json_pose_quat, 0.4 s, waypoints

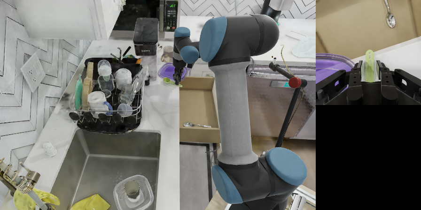R 632 -302 36, 1 0 -100, -34 94 -1, 27. Camera 48 516 814, 48 -53 -70, -74 -67 0
{"arm": {"position": [0.632, -0.302, 0.036], "rotation": [0.004, -0.172, 0.985, -0.002], "gripper": 0.027}}

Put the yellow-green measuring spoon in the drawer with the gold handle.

{"arm": {"position": [0.630, -0.301, 0.023], "rotation": [0.002, -0.171, 0.985, -0.001]}}
